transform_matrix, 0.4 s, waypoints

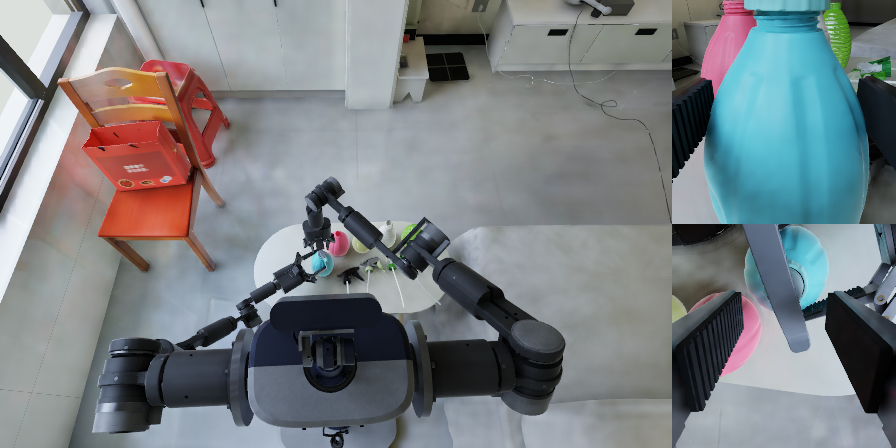R 488 38 188, 1 -1 -100, -14 99 -1, 44. L 483 35 94, 52 -85 -9, -85 -52 0, 70. Camera -91 -18 1497, 46 0 -89, -4 -100 -1
right matrix: -0.991 -0.137 0.010 0.488 -0.137 0.991 -0.010 0.038 -0.009 -0.012 -1.000 0.188; gripper: 0.044
left matrix: 0.044 -0.852 0.522 0.483 -0.075 -0.524 -0.849 0.035 0.996 -0.002 -0.087 0.094; gripper: 0.070

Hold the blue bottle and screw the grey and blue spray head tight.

right matrix: -0.991 -0.134 0.010 0.483 -0.134 0.991 -0.012 0.038 -0.008 -0.013 -1.000 0.184; gripper: 0.047
left gripper: 0.047
